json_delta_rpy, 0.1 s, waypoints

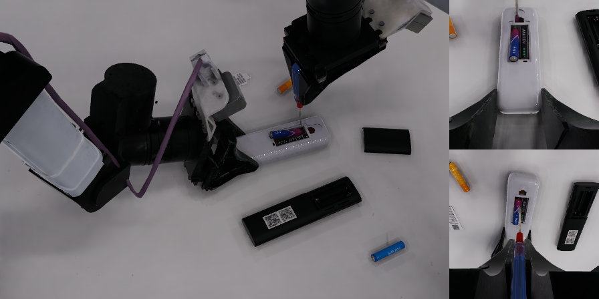R 330 -104 112, 7 -16 -99, -92 -40 0, 13. L 305 -27 18, 27 -92 -29, -96 -28 1, 46. Camera -124 7 696, 53 -1 -85, -2 -100 0

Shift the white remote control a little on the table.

{"right": {"position": {"x": -1.3, "y": -4.0, "z": -2.6}, "rotation": {"roll": 1.4, "pitch": -0.1, "yaw": -0.1}, "grip": 0.00}, "left": {"position": {"x": 1.8, "y": 3.5, "z": -2.1}, "rotation": {"roll": -0.1, "pitch": 0.0, "yaw": 0.3}, "grip": 0.44}}
